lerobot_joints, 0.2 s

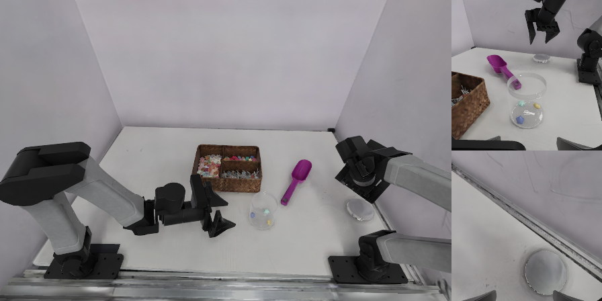R joints 17 57 39 -50 41 61, 210 -426 104, 46 -54 -70, -78 -62 -4, 72. L joints -73 97 28 58 0 0, 126 -6 87, 29 -94 -19, -96 -29 -1, 73. Camera -250 2 678, 75 0 -66, 1 -100 1
{"right_j1.pos": 16.7, "right_j2.pos": 57.1, "right_j3.pos": 39.2, "right_j4.pos": -49.8, "right_j5.pos": 40.6, "right_j6.pos": 60.8, "right_grip.pos": 98, "left_j1.pos": -72.8, "left_j2.pos": 96.9, "left_j3.pos": 28.3, "left_j4.pos": 57.6, "left_j5.pos": -0.2, "left_j6.pos": 0.2, "left_grip.pos": 99}

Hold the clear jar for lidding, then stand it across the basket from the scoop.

{"right_j1.pos": 13.8, "right_j2.pos": 55.8, "right_j3.pos": 35.0, "right_j4.pos": -47.3, "right_j5.pos": 41.1, "right_j6.pos": 58.7, "right_grip.pos": 100, "left_j1.pos": -72.6, "left_j2.pos": 102.5, "left_j3.pos": 31.5, "left_j4.pos": 60.9, "left_j5.pos": 0.1, "left_j6.pos": 0.2, "left_grip.pos": 99}
